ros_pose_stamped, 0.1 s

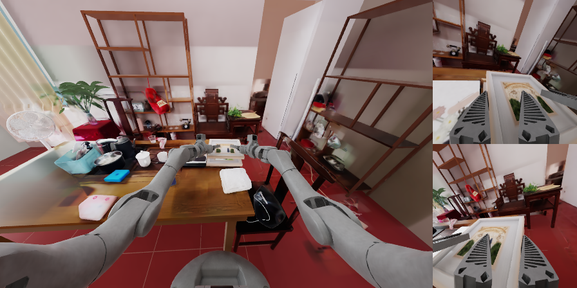R 816 -136 108, 84 32 -43, 22 -94 -27, 90. L 820 43 107, 82 -38 -44, -27 -92 28, 91. Base. Camera 45 25 632, 84 0 -54, 0 -100 0
right_pose: {position: {x: 0.8162, y: -0.1357, z: 0.1079}, orientation: {x: -0.846, y: -0.025, z: -0.502, w: 0.176}}
right_gripper: {position: 0.0903}
left_pose: {position: {x: 0.8196, y: 0.0430, z: 0.1069}, orientation: {x: 0.846, y: -0.048, z: 0.493, w: 0.195}}
left_gripper: {position: 0.0906}
base: {forward: 0.0000, left: 0.0000, turn_left: 0.000}

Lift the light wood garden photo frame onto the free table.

right_pose: {position: {x: 0.8092, y: -0.1279, z: 0.1111}, orientation: {x: -0.844, y: -0.027, z: -0.504, w: 0.181}}
right_gripper: {position: 0.0887}
left_pose: {position: {x: 0.8126, y: 0.0457, z: 0.1108}, orientation: {x: 0.845, y: -0.048, z: 0.495, w: 0.198}}
left_gripper: {position: 0.0891}
